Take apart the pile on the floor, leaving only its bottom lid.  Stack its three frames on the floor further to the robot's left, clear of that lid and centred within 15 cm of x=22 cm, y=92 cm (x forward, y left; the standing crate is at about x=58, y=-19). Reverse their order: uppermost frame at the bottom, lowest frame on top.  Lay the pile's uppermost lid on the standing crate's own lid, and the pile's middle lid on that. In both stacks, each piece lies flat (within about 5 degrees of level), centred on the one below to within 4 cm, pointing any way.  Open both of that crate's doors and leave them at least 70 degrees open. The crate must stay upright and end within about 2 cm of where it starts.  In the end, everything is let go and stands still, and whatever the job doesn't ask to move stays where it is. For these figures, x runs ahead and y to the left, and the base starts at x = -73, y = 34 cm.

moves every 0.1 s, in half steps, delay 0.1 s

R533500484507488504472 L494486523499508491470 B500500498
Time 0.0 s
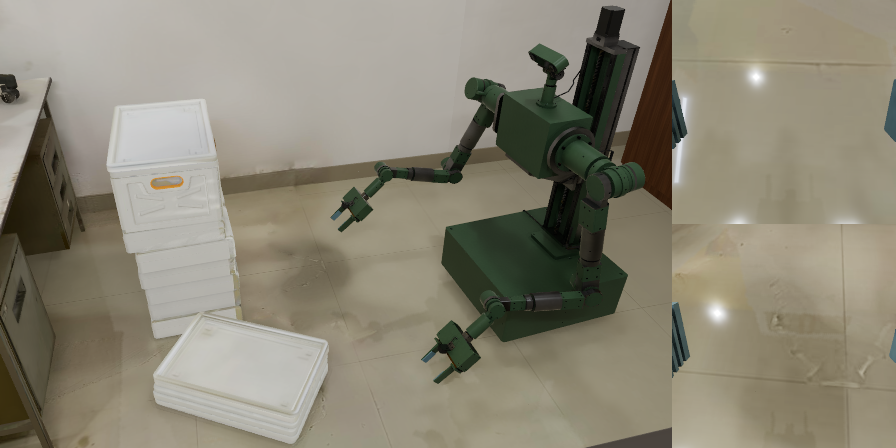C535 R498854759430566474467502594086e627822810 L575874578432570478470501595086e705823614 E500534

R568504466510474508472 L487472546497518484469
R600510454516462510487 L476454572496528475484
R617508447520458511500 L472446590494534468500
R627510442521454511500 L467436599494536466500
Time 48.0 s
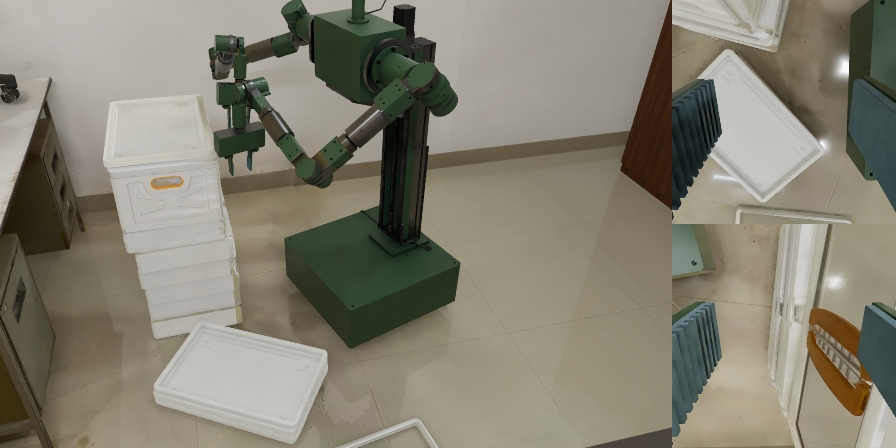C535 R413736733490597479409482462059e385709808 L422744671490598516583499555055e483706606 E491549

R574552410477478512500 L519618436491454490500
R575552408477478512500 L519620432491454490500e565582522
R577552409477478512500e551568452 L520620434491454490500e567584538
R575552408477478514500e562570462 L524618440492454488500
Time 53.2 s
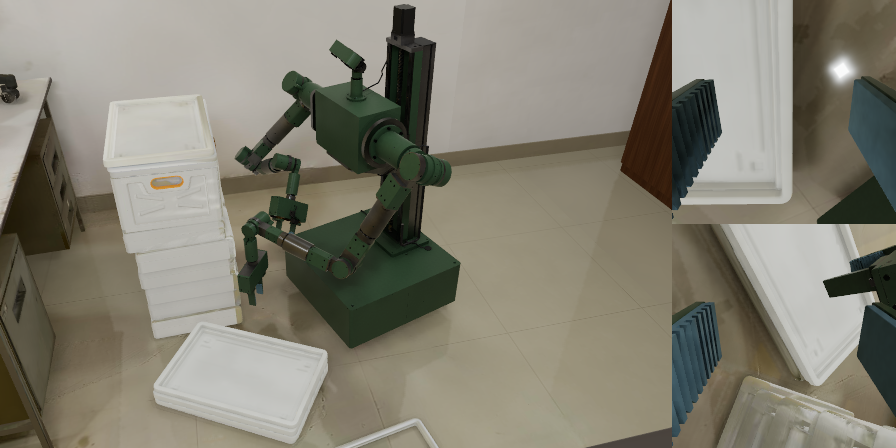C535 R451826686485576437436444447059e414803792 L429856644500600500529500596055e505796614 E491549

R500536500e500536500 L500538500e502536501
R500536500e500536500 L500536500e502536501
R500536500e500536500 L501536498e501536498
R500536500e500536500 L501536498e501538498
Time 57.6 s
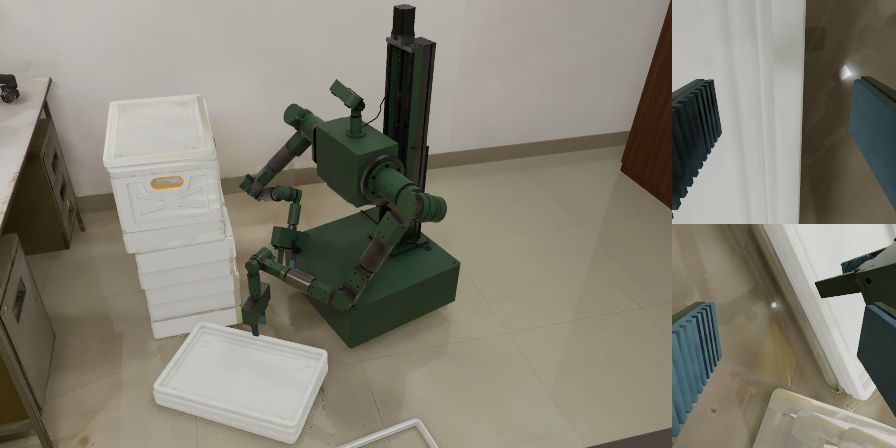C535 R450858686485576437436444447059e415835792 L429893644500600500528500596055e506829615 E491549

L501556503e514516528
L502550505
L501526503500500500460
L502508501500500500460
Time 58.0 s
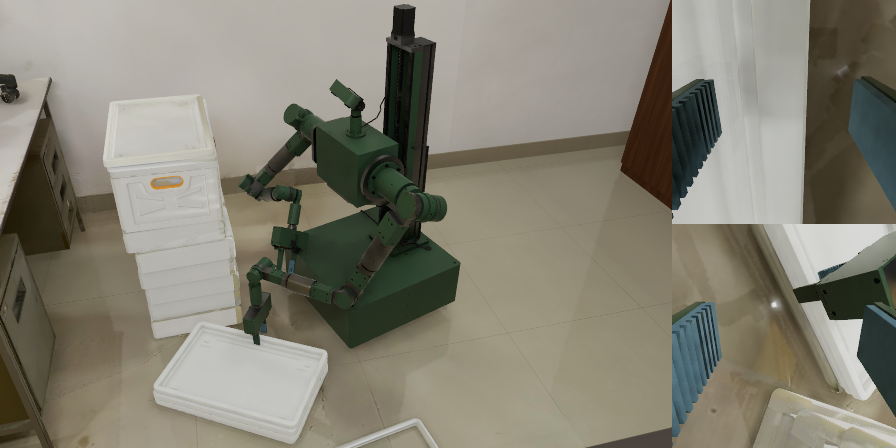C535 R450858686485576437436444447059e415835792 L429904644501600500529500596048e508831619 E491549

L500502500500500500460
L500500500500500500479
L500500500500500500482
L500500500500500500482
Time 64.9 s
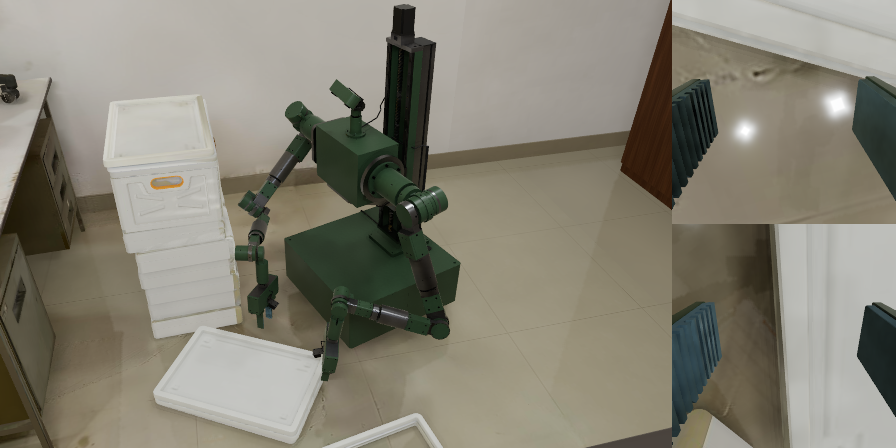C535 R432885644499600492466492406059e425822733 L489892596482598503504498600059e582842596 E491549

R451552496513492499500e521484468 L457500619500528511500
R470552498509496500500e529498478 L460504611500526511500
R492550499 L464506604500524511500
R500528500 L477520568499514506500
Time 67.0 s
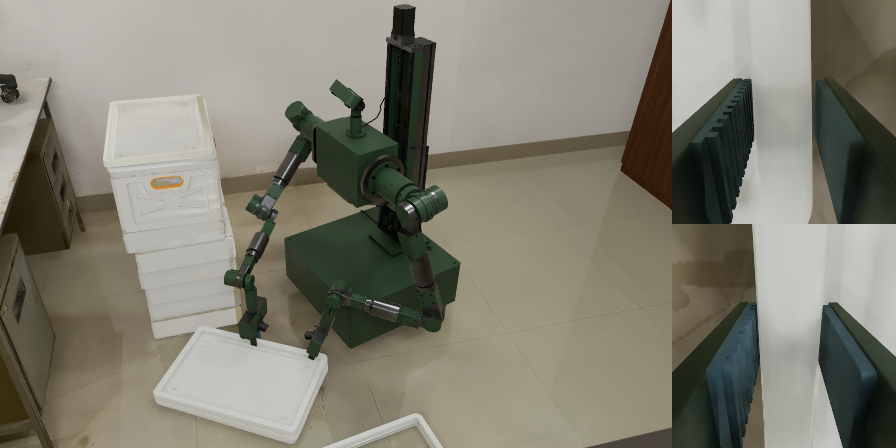C535 R424909644499600500470500404024e434819725 L478908627474596509530499595024e579846608 E491549

R500500500500500500478 L500500500500500500478
R500500500500500500478 L500502500500500500478
R500500500500500500478 L500502500500500500478
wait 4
R500486500e500486500 L500486500e500486500
R500472500e500472500 L500472500e500472500
R500464500e500464500 L500464500e500464500
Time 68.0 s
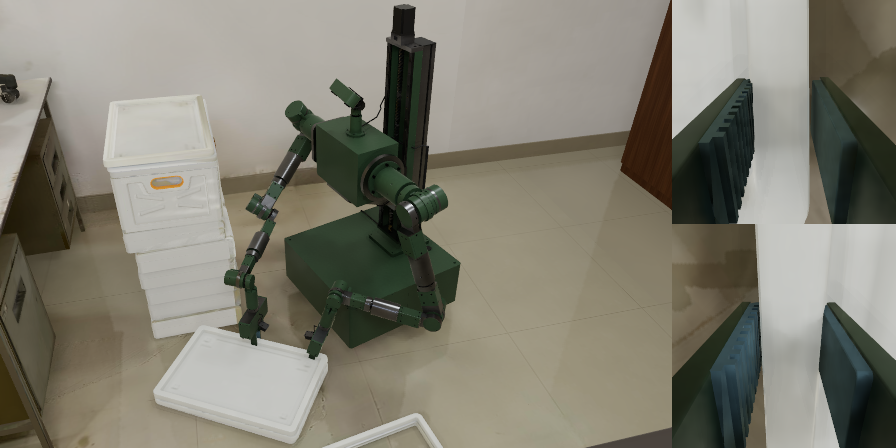C535 R424908644500600501470500405023e434818725 L478907627474596509530499595023e579844608 E491549

R500464500e500464500 L500464500e502464501
R500464500e500464500 L500464500e500464500
R500464500e500464500 L500464500e500464500
R500464500e500464500 L500464500e500464500
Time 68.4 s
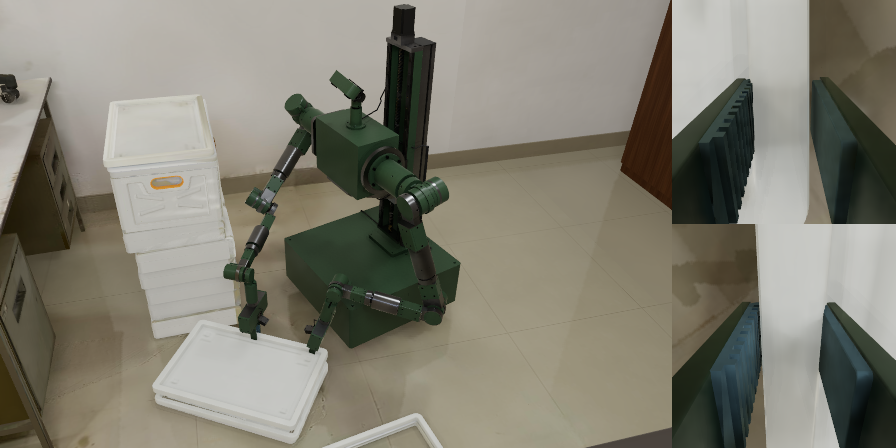C535 R425901644500600501470501405023e434811725 L479900627474596509530499595023e579837608 E491549

R500464500e500464500 L500462500e500464500
R500464500e500464500 L500462500e500464500
R500464500e500464500 L500464500e500464500
R500464500e500464500 L498464499e500464500
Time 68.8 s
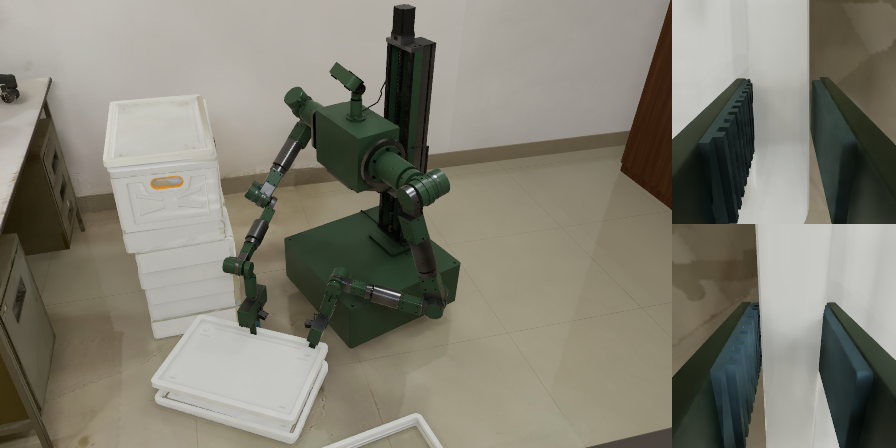C535 R425894644500600501470501405023e434804725 L479893627474596509530499595023e579830608 E491549

R500464500e500464500 L500464500e500464500
R500464500e500464500 L500464500e500464500
R500464500e500464500 L500464500e500464500
R500464500e500464500 L499464502e500464500
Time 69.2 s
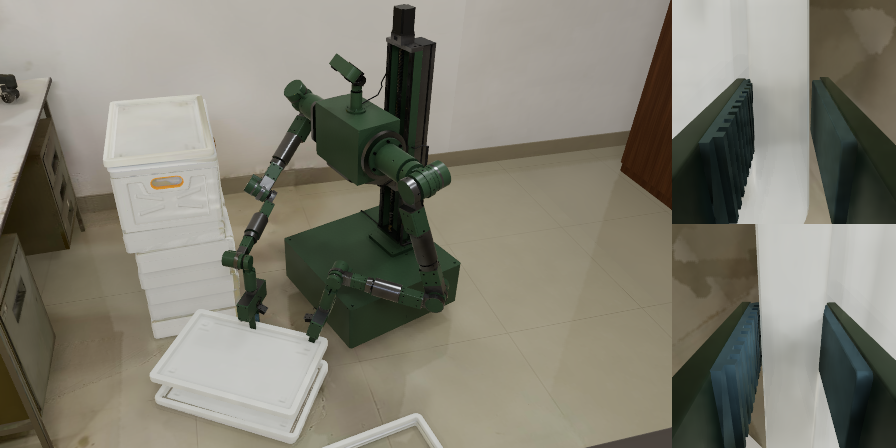C535 R425887644500600501470501405023e434797725 L479886627474596509530499595023e579823608 E491549

R500464500e500464500 L499464502e500464500
R500464500e500464500 L500464500e500464500
R501464498e500464500 L500464500e500464500
R500464500e500464500 L500464500e500464500
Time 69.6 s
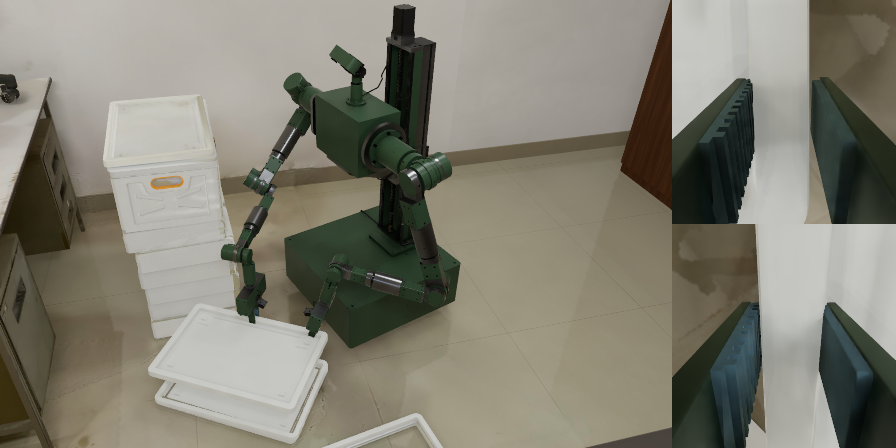C535 R425880644500600501470501405023e434790725 L479879627474596509530499595023e579816608 E491549

R500464500e500464500 L498462499e500464500
R500464500e500464500 L500462500e500464500
R500464500e500464500 L500464500e500464500
R500464500e500464500 L500464500e500464500
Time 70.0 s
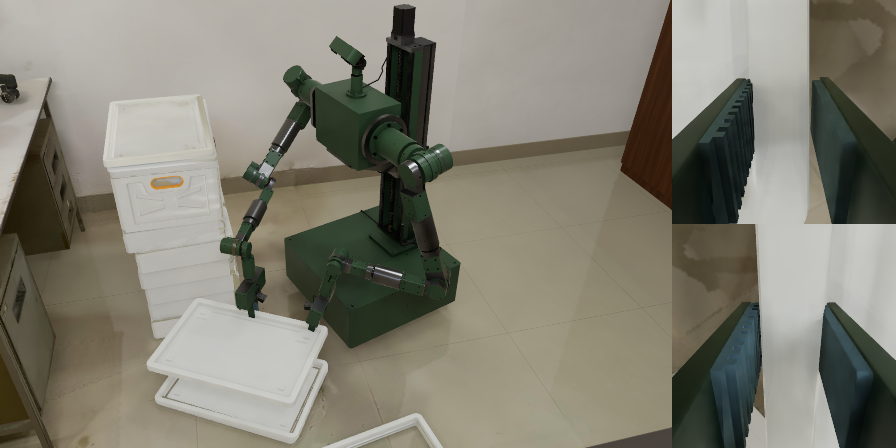C535 R425873644500600501470501405023e434783725 L479872627474596509530499595023e579809608 E491549

R500462500e500464500 L500464500e500464500
R500464500e500464500 L500464500e500464500
R500464500e500462500 L500464500e500464500
R500464500e500464500 L500464500e500464500
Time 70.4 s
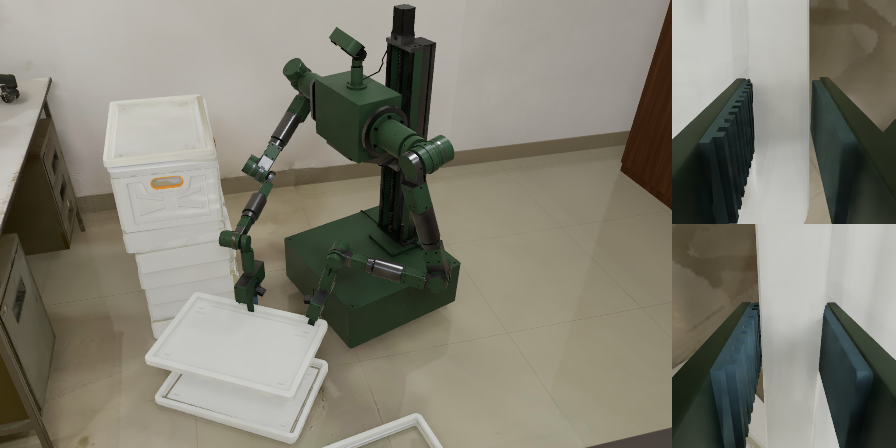C535 R425866644500600501470501405023e434776725 L479865627474596509530499595023e579802608 E491549

R500464500e500464500 L500464500e500464500
R500464500e500464500 L500464500e500464500
R502464501e500464500 L500464500e500464500
R500464500e500464500 L500464500e500464500
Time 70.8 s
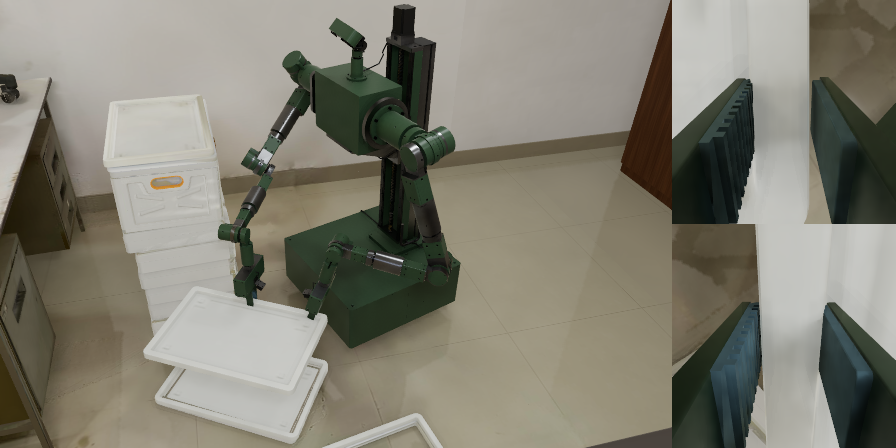C535 R425859644500600501470501405023e434769725 L479858627474596509530499595023e579795608 E491549

R501464498e501462498 L500464500e500464500
R501464498e500464500 L500464500e500464500
R500462500e500464500 L500464500e500464500
R500464500e500464500 L500464500e500464500
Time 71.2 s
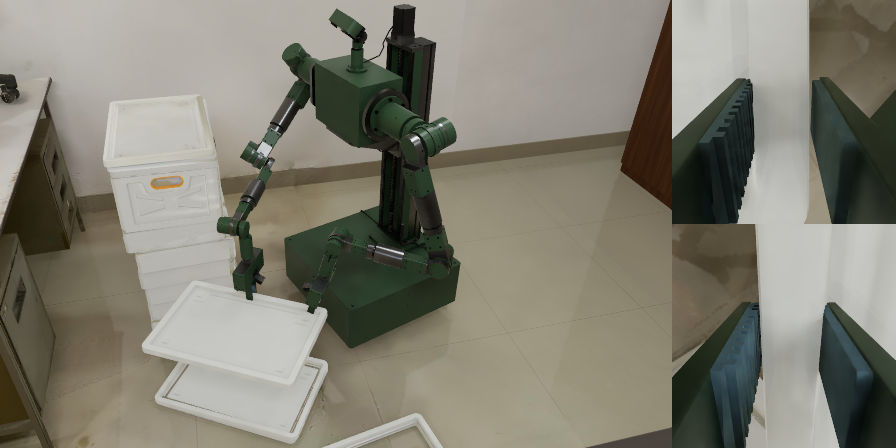C535 R424852644500600501470501405023e434762725 L479851627474596509530499595023e579788608 E491549

R500464500e500464500 L500464500e500464500
R502464501e500464500 L500464500e500464500
R500464500e500464500 L500464500e500464500
R500464500e500464500 L500464500e500464500
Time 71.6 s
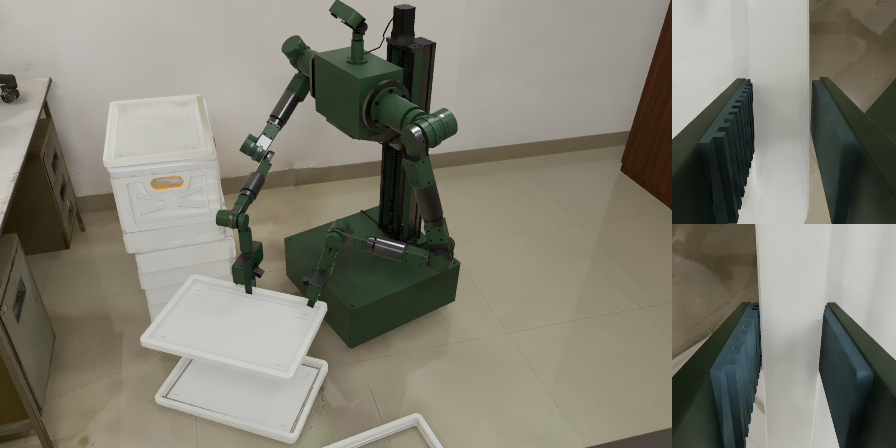C535 R425845644500600501470501405023e434755725 L479844627474596509530499595023e579781608 E491549

R500464500e500464500 L500464500e500464500
R500464500e500464500 L500464500e500464500
R501462498e500464500 L500464500e500464500
R500462500e500464500 L500464500e500464500
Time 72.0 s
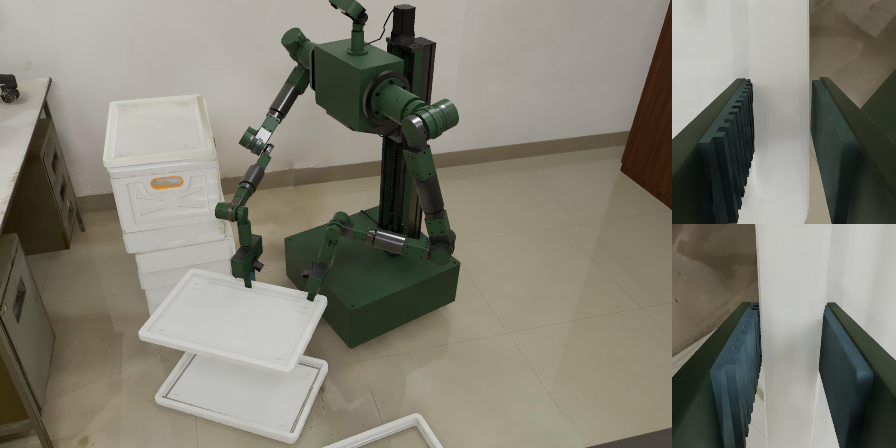C535 R425838644500600501470501405023e434748725 L479837627474596509530499595023e579774608 E491549

R500464500e500464500 L500464500e500462500
R500464500e500462500 L500464500e500462500
R500464500e500464500 L500464500e500464500
R501464498e500464500 L500462500e500464500
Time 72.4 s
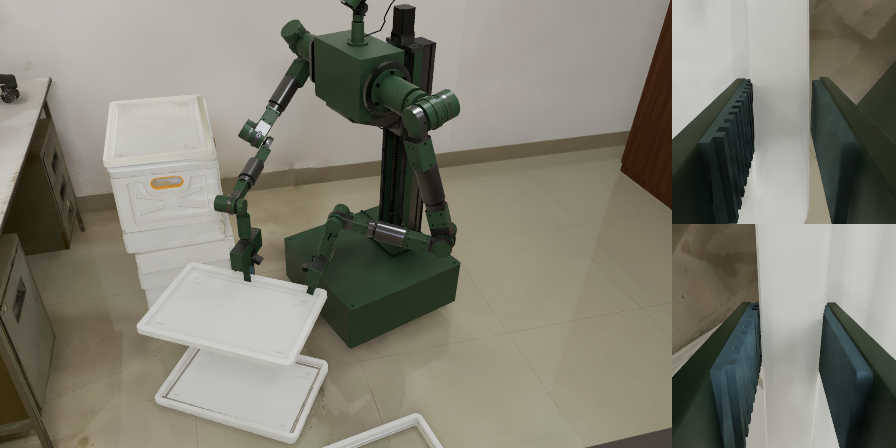C535 R424831644500600501470501405023e434741725 L479830627474596509530499595023e579767608 E491549

R500464500e500464500 L500464500e500464500
R502464501e500464500 L500464500e502462501
R502464501e500464500 L500464500e502464501
R500462500e500464500 L500464500e500464500
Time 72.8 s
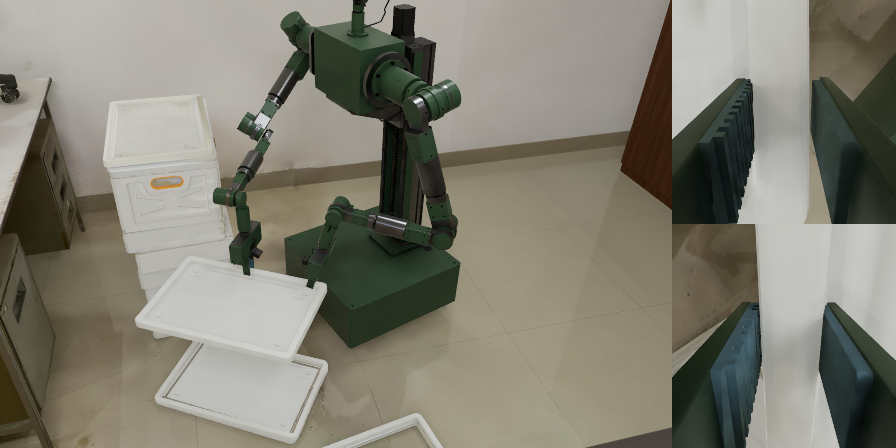C535 R425824644500600501470501405023e434734725 L479823627474596509530499595023e579760608 E491549

R500464500e500464500 L500464500e501464498
R500464500e500464500 L500464500e500464500
R501464498e500464500 L502464501e502464501
R500464500e500464500 L500464500e500464500
